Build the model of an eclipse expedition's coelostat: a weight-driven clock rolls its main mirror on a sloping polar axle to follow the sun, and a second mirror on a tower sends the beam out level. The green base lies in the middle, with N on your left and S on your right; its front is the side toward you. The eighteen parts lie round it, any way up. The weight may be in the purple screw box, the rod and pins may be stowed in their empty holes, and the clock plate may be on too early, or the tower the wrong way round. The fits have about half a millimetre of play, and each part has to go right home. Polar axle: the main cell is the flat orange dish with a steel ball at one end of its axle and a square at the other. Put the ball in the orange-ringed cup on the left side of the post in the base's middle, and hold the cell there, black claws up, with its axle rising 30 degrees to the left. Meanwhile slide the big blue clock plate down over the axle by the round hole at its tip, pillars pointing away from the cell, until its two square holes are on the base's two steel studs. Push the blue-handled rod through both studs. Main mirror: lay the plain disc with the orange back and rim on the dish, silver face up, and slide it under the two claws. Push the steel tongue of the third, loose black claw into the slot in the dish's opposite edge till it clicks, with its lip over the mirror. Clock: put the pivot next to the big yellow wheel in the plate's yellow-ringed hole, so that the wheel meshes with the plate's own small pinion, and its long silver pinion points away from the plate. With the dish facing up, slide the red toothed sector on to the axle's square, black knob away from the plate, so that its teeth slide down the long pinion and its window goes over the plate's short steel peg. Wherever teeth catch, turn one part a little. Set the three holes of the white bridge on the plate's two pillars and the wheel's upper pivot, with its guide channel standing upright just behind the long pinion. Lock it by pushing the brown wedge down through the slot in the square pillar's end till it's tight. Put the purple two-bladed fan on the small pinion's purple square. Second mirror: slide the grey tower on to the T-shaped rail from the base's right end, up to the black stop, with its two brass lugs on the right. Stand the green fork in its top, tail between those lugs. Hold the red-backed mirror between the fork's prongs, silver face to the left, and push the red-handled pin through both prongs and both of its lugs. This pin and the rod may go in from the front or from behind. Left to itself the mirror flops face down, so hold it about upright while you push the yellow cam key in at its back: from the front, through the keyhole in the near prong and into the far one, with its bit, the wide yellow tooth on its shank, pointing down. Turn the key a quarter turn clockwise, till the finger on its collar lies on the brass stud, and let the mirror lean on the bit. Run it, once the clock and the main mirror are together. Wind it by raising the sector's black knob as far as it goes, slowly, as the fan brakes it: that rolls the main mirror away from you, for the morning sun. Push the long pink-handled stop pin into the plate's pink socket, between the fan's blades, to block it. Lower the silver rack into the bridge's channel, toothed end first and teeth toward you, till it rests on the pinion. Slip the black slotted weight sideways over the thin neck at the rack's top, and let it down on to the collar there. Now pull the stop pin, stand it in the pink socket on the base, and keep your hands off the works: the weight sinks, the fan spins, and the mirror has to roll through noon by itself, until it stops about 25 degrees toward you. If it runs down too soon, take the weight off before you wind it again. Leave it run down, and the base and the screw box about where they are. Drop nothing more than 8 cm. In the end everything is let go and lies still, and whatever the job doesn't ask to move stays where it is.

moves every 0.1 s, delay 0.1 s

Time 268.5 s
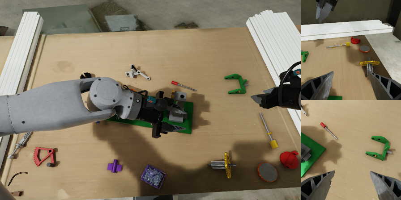C562 R589633324479582553593500538050e599533229 L529639301590542491490500401049e408579276

L543591467495502493500e552552538
L544583451494503492500e554557528
L540567443494504492500e551554517
L532547447494503493500e542544508
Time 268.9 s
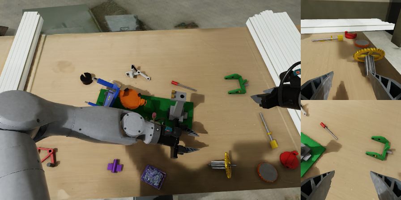C562 R589633324479582553593500538050e599533229 L546670289594531487488496401049e426597289

L520527463496502495500e527528503
L508512483498502498500e511513500
L501504496
hold
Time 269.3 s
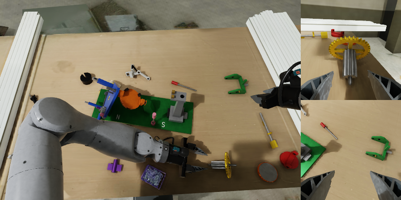C562 R589633324479582553593500538050e599533229 L553680276595524483484493401049e436608291

hold
hold
L506502500
L511504499
L515504497
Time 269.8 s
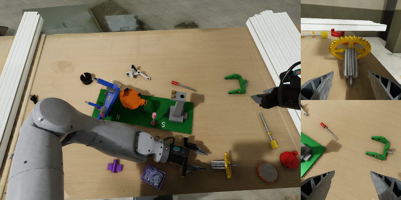C562 R589633324479582553593500538050e599533229 L554681276595525483484493402049e437609291

L514504497
L515503497
L515503498
L515503498
